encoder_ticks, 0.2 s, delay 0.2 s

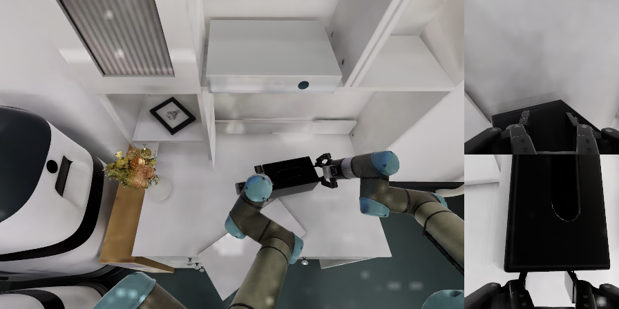R joints 81 -59 97 -146 -67 70, 725 -178 99, 34 35 -87, 89 19 42, 45. L joints 56 -61 104 -161 -84 50, 679 49 99, 46 -17 -87, 88 19 42, 45. Camera 303 175 951, 51 0 -86, 0 -100 0
2967,1378,3151,389,1286,2840,45,2690,1358,3227,211,1090,2615,45

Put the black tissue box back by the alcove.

2936,1465,3000,425,1266,2912,45,2722,1523,2922,342,1016,2735,45
